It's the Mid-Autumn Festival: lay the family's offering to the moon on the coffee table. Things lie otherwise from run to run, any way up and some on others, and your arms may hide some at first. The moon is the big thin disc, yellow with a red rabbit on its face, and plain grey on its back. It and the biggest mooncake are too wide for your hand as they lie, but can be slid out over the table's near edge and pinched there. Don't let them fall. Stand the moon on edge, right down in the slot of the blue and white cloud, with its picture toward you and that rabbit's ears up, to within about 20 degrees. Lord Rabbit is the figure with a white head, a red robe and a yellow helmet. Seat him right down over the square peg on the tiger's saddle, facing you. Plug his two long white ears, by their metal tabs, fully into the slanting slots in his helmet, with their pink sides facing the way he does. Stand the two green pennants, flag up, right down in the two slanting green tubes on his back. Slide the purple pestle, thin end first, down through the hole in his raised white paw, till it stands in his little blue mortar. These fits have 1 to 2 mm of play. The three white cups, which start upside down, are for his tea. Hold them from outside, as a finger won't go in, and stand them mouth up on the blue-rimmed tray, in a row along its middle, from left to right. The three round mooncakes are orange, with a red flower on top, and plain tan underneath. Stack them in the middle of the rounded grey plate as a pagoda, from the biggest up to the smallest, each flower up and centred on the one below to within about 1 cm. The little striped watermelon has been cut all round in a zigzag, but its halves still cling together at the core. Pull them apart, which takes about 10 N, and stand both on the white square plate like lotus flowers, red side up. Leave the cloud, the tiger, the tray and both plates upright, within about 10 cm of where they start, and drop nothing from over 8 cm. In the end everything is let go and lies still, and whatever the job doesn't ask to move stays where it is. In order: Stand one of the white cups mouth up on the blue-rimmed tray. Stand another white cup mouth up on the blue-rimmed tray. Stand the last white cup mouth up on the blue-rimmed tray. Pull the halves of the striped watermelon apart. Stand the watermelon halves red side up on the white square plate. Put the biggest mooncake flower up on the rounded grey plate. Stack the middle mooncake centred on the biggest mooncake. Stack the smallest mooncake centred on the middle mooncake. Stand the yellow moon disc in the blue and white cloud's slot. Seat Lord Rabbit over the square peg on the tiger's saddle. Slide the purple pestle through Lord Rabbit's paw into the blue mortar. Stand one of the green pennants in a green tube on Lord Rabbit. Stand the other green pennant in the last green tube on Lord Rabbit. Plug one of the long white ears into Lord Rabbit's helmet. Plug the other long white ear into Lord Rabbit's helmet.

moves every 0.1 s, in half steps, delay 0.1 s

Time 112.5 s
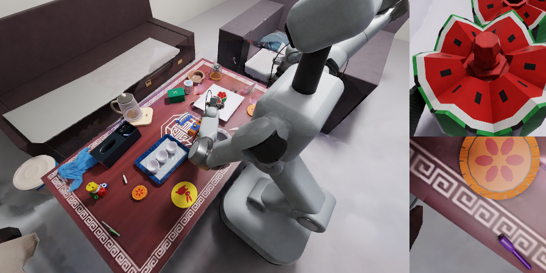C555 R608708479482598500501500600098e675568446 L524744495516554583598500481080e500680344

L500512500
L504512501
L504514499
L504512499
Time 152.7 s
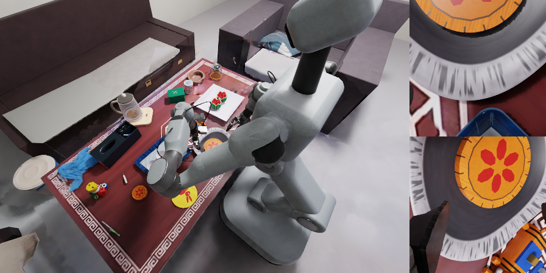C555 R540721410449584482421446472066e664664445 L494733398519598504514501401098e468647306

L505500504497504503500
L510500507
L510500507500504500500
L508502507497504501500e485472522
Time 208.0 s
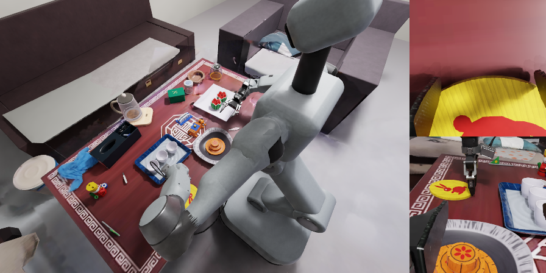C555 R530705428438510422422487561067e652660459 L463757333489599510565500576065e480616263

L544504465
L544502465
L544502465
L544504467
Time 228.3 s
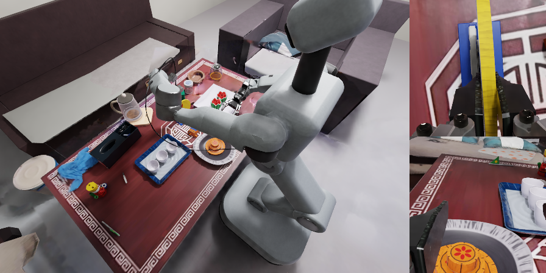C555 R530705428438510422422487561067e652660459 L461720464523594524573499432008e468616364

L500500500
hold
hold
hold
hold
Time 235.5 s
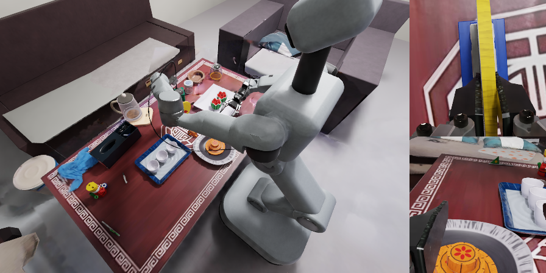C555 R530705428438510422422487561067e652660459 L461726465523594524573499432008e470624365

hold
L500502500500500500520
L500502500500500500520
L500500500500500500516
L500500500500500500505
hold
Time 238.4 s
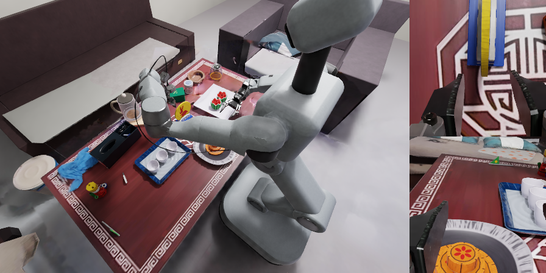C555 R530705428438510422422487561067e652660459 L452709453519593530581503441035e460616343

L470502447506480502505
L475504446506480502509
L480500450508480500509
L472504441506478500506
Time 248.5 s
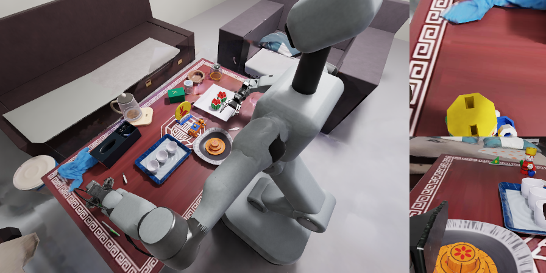C555 R530705428438510422422487561067e652660459 L367716320432564535547500588100e484614259

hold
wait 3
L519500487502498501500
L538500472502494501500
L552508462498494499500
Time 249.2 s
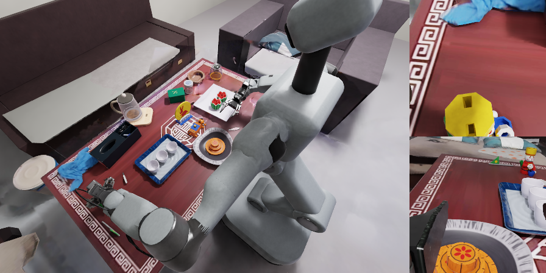C555 R530705428438510422422487561067e652660459 L370715317431563535544500590100e486612257

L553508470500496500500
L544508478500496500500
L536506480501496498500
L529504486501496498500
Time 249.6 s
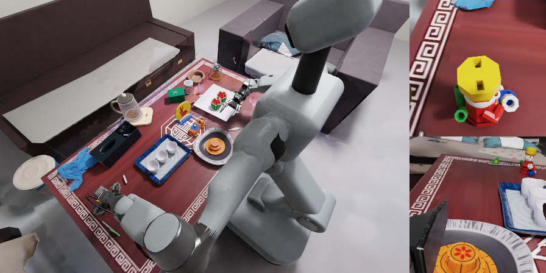C555 R530705428438510422422487561067e652660459 L378715313429563533542500591100e490607254

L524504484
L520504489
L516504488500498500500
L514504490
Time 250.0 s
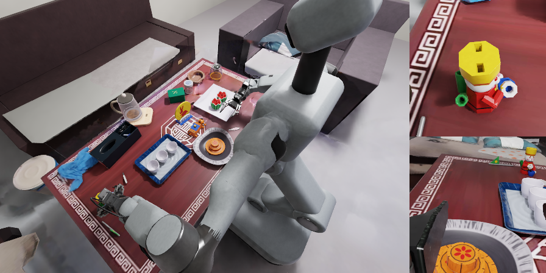C555 R530705428438510422422487561067e652660459 L381715310428563531540500592100e491605252

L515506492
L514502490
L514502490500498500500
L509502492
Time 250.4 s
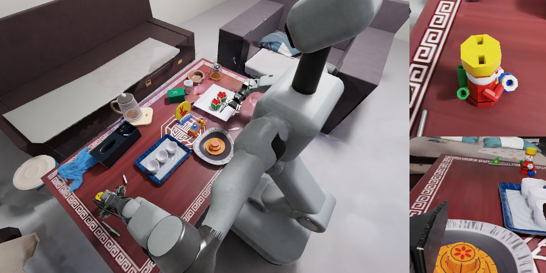C555 R530705428438510422422487561067e652660459 L384715309428562531540500592100e492604252

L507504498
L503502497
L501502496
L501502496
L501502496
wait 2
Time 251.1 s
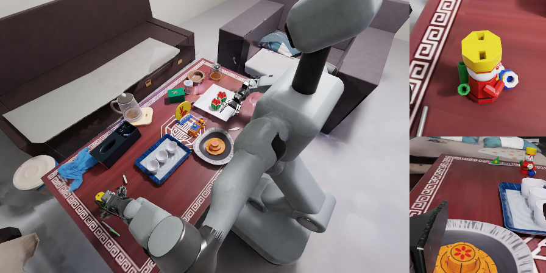C555 R530705428438510422422487561067e652660459 L385716308428563531539500592100e492604252

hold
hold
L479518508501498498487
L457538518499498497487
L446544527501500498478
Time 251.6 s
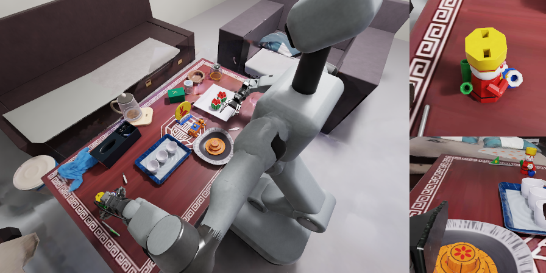C555 R530705428438510422422487561067e652660459 L381720309429564529538500592090e490607254

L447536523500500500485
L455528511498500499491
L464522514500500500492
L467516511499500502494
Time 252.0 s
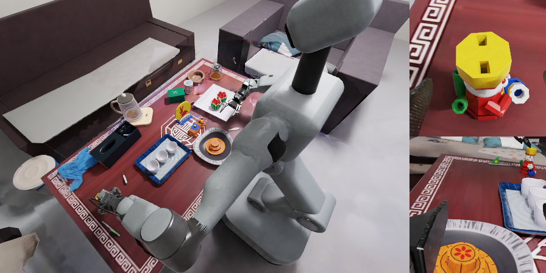C555 R530705428438510422422487561067e652660459 L373728313430565530539500592074e484615259

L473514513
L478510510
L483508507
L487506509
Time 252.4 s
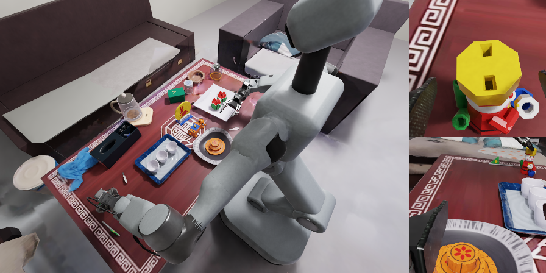C555 R530705428438510422422487561067e652660459 L369731314429564529539500592070e481619262

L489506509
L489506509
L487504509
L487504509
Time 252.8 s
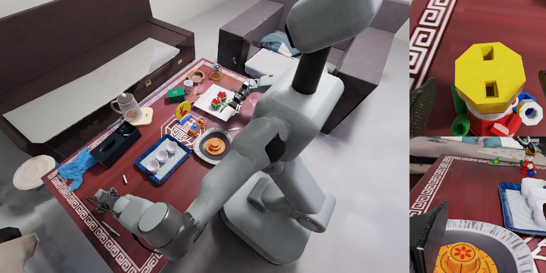C555 R530705428438510422422487561067e652660459 L367732315430565529539501592070e480621264

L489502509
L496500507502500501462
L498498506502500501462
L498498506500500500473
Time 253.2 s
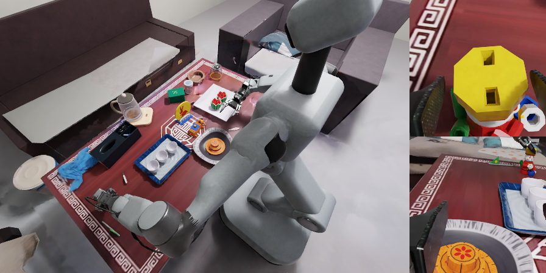C555 R530705428438510422422487561067e652660459 L366733315429564530539500592046e480622265

L499498504500500500487
L499498504500500500487
L499498502500500500487
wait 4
R496504501503502499500 L499480502
R491506503506506500500 L499462502
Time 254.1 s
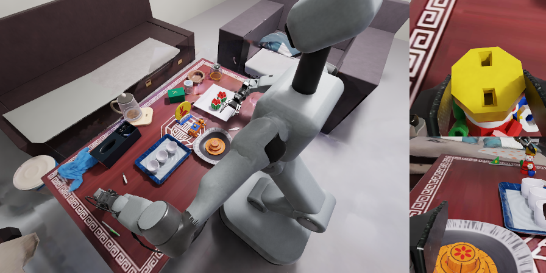C555 R530705428437510423422487561067e653660459 L367732316430565530539500592046e480621264

R491506503508508502505 L509444518501506503490
R492506504508508502505 L524438532501512503490
R496502501 L519462527502508501490
R496500501504502501500 L524476532502510501490
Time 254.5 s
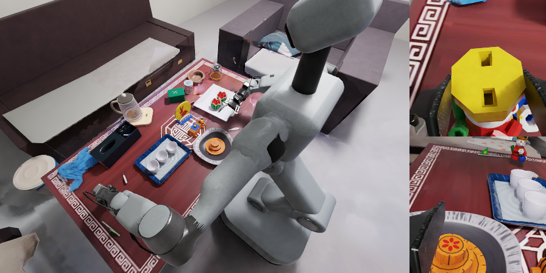C555 R528706429433514427425484565072e655660458 L370723320431564533544500590046e483616260

R493504502506504502500e507510485 L539480543500518500490
R492504504506506502500e510510482 L545478550502520501490
R491502503506506502506 L545478551502518501490
R491504503506506500506 L546480554502520501490
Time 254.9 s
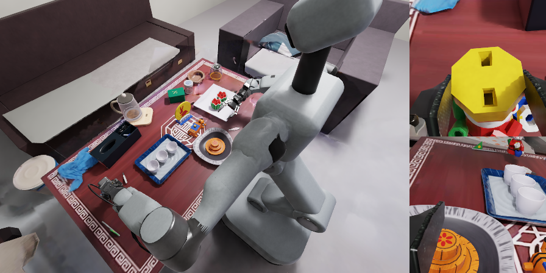C555 R527708430431516430428480566074e656660457 L378720329436565542555500584046e485613258

R491504501506506500500 L548480555502520501490
R496502499 L528486532500512500490
R496502501504504501500e507510485 L529484534500512500490
R492506506506506502500e510512482 L536480545501516503490
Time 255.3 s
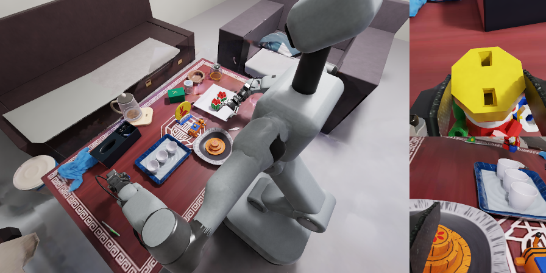C555 R526709431428519433430477568077e657660456 L386717337441565548564501577046e486611257

R491504503506508502500 L547480556502520501490
R493502502504504501500 L529486536502514501490
R496502499504504501507 L527484534502512501490
R492504504506506500507 L537482543502516501490
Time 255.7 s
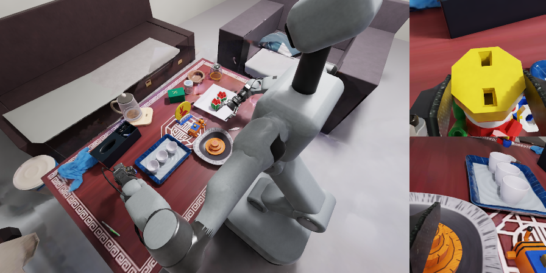C555 R524710432425521437434474570079e658661454 L394715346447565555572500569046e487610256

R493504502506506500505 L549480557502520501490
R493502502504504501500e505510485 L529486536502514501490
R494504500504504501500e505512483 L529486534502514501490
R491504503506506502500 L537486543499516502490
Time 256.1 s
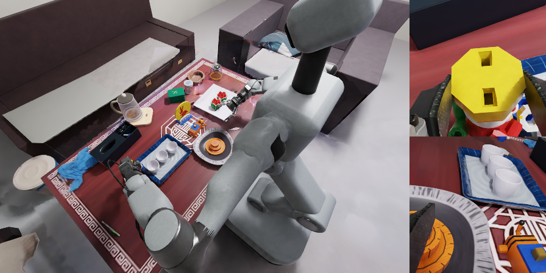C555 R522711432423523440436471571084e660662452 L402713354454565561580500560046e487610255

R491504503508506502500 L547484556502520501490
R494502500504504501500 L530486539502514501490
R494502500504504501507 L529488536500512500490
R491504503506506500507 L540488546500516500490
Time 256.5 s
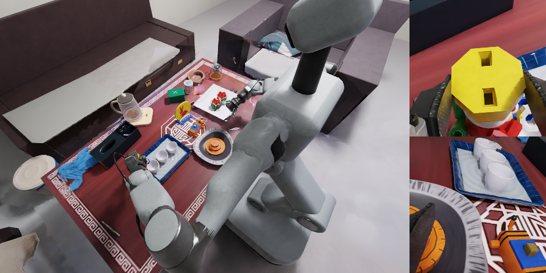C555 R521712433421525444439467572086e661662451 L410711362461565565586501551046e487610256

R491504503506508500505 L550484561502522501490
R494502500504504501500e505510485 L532488539502514501490
R494504500504504501500e503512484 L529488536502512501490
R491504503506506502500 L540490546502518501490
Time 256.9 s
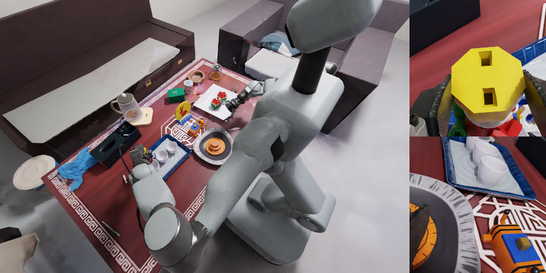C555 R519713434418527449442464573090e662663449 L418709371469565569592501540046e486611257

R491504503508508502500 L552488562503522499490
R494502500504504501500 L532490539502512501490
R494502498504504501507 L528490538502512501490e499518504
R491504503506506500507 L538492545502518501490e496524507
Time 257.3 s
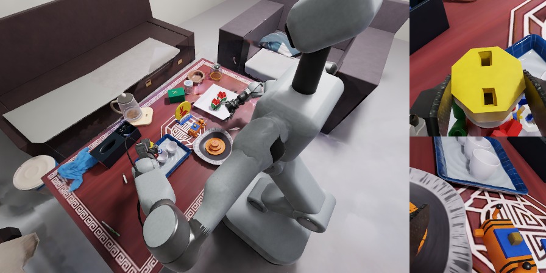C555 R518715435416529454446460574092e662664447 L426708380477565573596501529046e485613258

R491504501506508502505 L551492558503520499490
R493502502504504501500 L533496535500512500490
R494504500504504501500 L534494538502514501490
R491504503508506502500 L542494546502518501490
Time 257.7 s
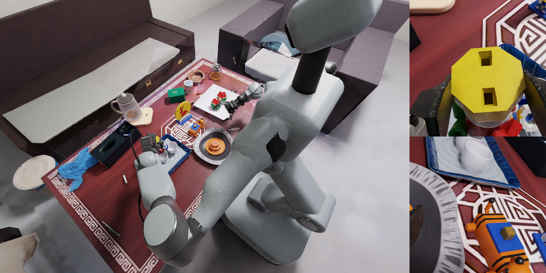C555 R516716436414530458449457574097e663664446 L434708388486565575598501517046e483617260

R489506501508506502500 L551492560503520499490
R494502500 L530492539502514501490
R493502502504506501500 L530492539502514501490
R490504505506508500500 L538496545500516500490
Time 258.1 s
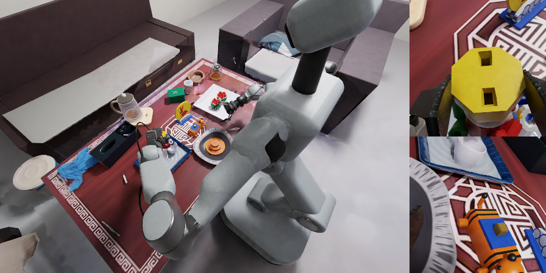C555 R515717437412531463452453574097e663665444 L442707397495565576600501506046e480621264

R489504501506506500500 L551494560503520499490
R494500500 L530494539502514501490e493528515
R493502502504506501500 L529496536502512501490e495532517
R490506505506508502500 L539500543502516501490
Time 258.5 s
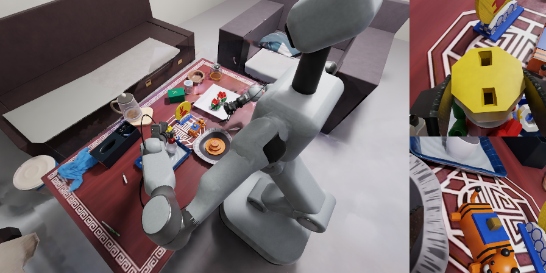C555 R513718438411532468455449574097e664666443 L450707405504565576600501494046e478627268

R489504501506506502500 L554500556503522499490
R494502500504504501500 L531498537501512498490
R494502500504504501500 L527498534500512500490
R493506502506506500500 L541502544500518500490
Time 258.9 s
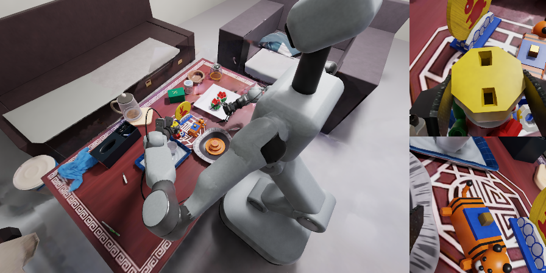C555 R512719439410533473458446573097e664667441 L458707414513565575598501482046e475632274

R491506503508508502500 L553500558503522499490
R492502500504504501500 L531500537502512501490
R494504498504504501500 L527502534500512500490e495528530
R491504501506506502500 L539506543500518500490e491536543
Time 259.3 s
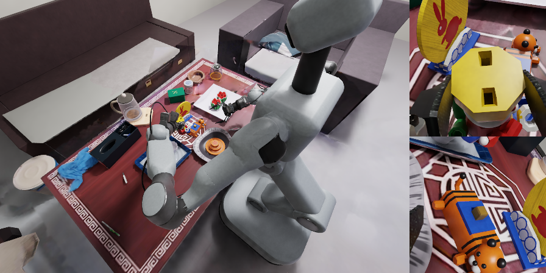C555 R510720440408533478462442572097e664668439 L466708422522565573596501471046e473637282

R490506499506508500500 L555500559503520499490
R494504498504504501500 L531500535500512500490
R494502498504504501500 L529502534501512498490
R492506504506506500500 L536508540500516500490
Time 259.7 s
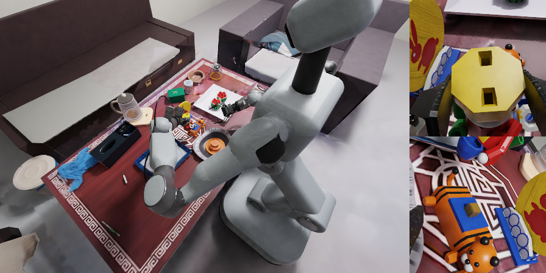C555 R509721441407534484465439571097e664670436 L474708431530564570592501460046e470643290

R492506500504506501500 L545504545500518500490
R492504498504504501500e498512480 L532502537501514498490
R494506498504504501500 L519510527501508498490e501522532
R495502503504504501500 L514518517500506500490e504522522
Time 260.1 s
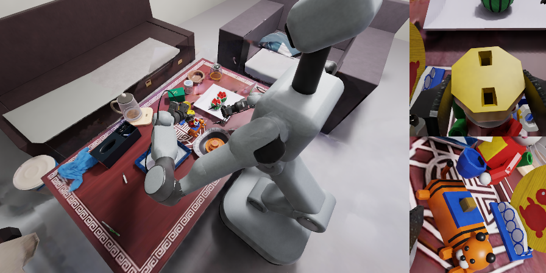C555 R507722441407534488468436570097e664672434 L482710438537564567587501451046e469646298

R495502503 L515516513
R496500501502504501500 L511512512501504498490
R496502501 L510512509
R497502497502502501500 L508512507500504500490
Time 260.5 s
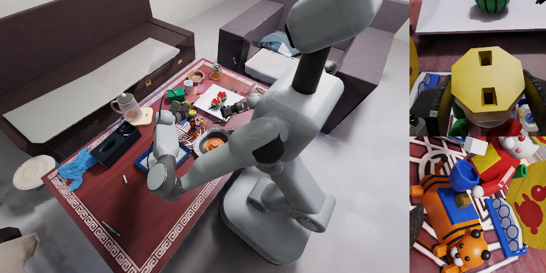C555 R507723441406534491470435570097e663673433 L484713441539564566586500448046e469649302

L508508509
R498502499 L508506509
R496502499502502501500 L508506507502504501490
L506506506
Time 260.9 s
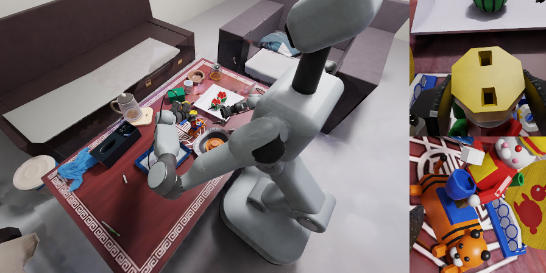C555 R506723442406533493471434569097e663673432 L485714442540564565585501447046e469649304

L505504504
hold
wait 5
L500504500
L500510500
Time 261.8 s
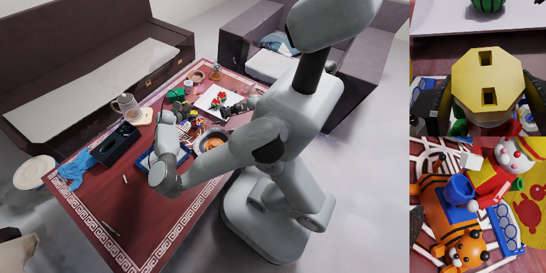C555 R506723442406533493471434569097e663673432 L485715442541564565584501446046e469650304

L500510500
L501512498
L501514498
L501512498
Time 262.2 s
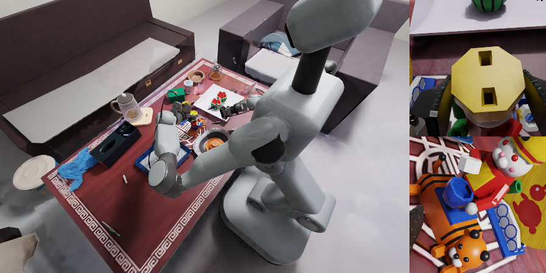C555 R506723442406533493471434569097e663673432 L485717443541564565584501446046e470650305

L501510498
L501508498
L501510498
L500510500
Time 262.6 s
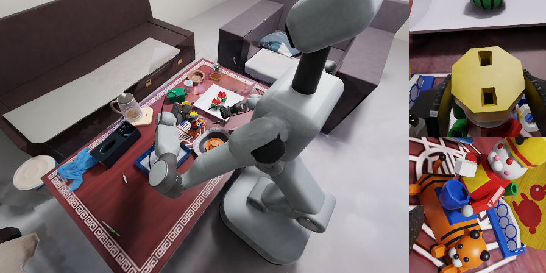C555 R506723442406533493471434569097e663673432 L485718442541564565584501446046e470651305

L500508500
L501508498
L501510498
L501510498
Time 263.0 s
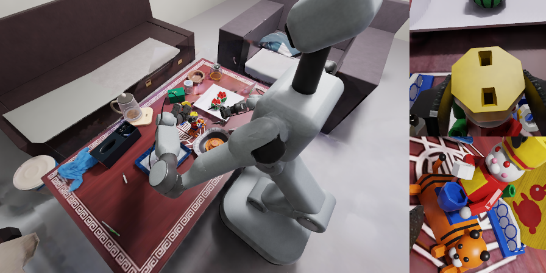C555 R506723441406533493471434569097e663673432 L485719442541564565584501446046e470651305

L500512500
L500514500
L501516498
L499512497
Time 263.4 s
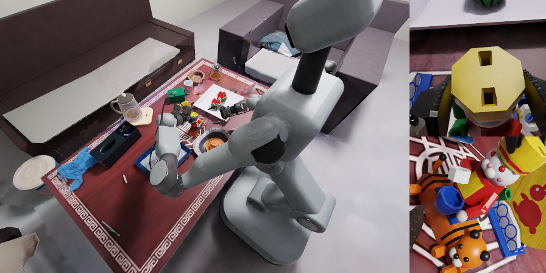C555 R506723441406533493471434569097e663673432 L485721443541564565584501446046e470652306

L500510500
L500508500
L501510498
L499510497
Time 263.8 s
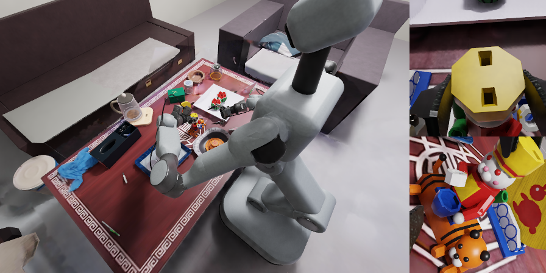C555 R506723441406533493471434569097e663673432 L485722443541564565584501446046e470652306

L501510498
L500508500
L501510498
L499510497
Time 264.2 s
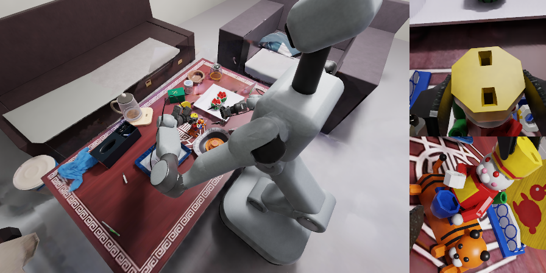C555 R506723441406533493471434569097e663673432 L486722443541563565584501446046e471652306

L499508497
L499508497
L499508496
L499508496
L499508497
L500500500
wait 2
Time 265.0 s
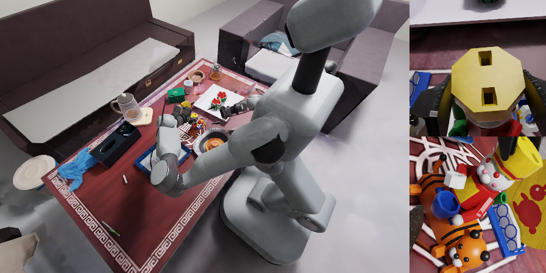C555 R506723441406533493471434569097e663673432 L486722443541564565584501446046e471653306

hold
hold
R528504511500500494500 L500502500500500500514
R556508521497500489500 L500500500500500500514
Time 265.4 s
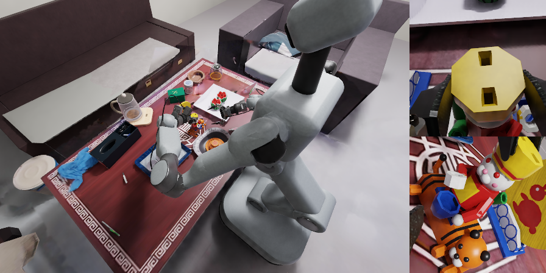C555 R508724442407535493470434569097e664672432 L486722443541564565584501446048e471653306

R544506520499500491500 L500500500500500500512
R543506517499500491500 L496492492
R557506520498500487500 L492486485
R559508526500500487500 L488484484
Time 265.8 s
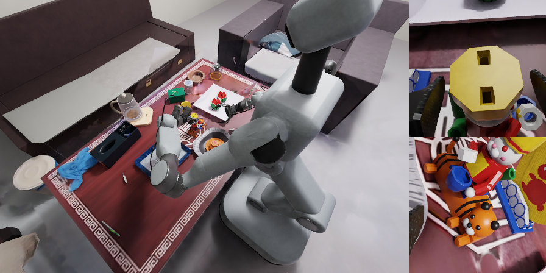C555 R519725446410542492465438571097e671664435 L485722441541564565584501446060e470652305

R558506522499500489500 L486476483
R564510524498500487500 L486468479
R566510524498498485500 L482466478
R566508524498498485500 L482462478
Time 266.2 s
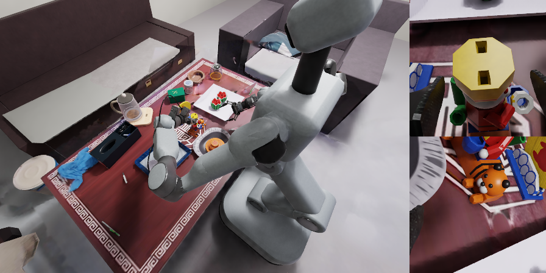C555 R531728451414550491460443572097e677653439 L482717437541564565584501446060e470649301

R568508525498500487500e527448506 L482458476
R568508525498500487500e526450504 L482454476
R570510526498500485500 L490470486
R569508528498498485500 L497486497
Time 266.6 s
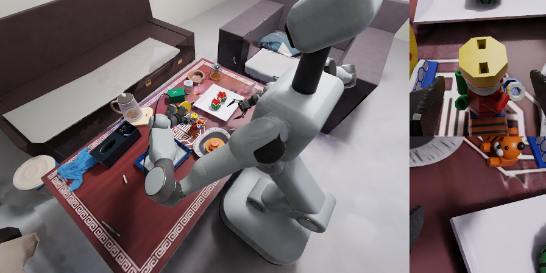C555 R545730456420559491454449573097e682643441 L479710433541564565584501446060e469645296

R570508526498498487500 L502496501
R542506519500500492500
R545508518499500489500
R558508522498500487500
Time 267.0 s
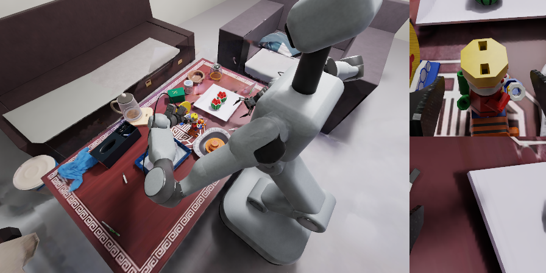C555 R556731459425565489450454573097e685634443 L479710433541564565584501446060e469645296

R568510529498500485500
R543508517499500491500
R542506519499500491500e510488488
R558508522497500489500
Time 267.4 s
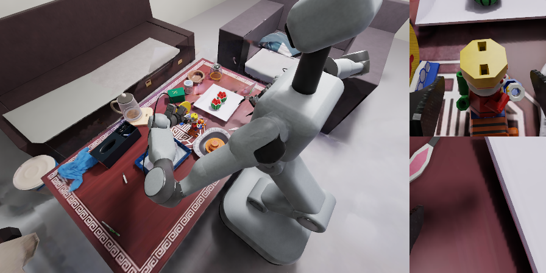C555 R567733462430571487446460574097e687628442 L479710433541564565584501446060e469645296

R569508534498502487500
R544506522500500492500
R542504521500500492500
R558506522497500489500
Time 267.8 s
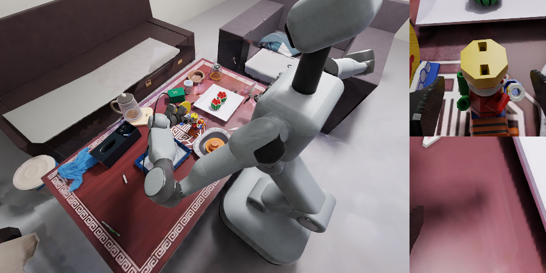C555 R577734467436576487443465574097e689625439 L479710433541564565584501446060e469645296

R568510531498502485500
R542506521499502491500
R542504521499500491500
R559508525497500489500
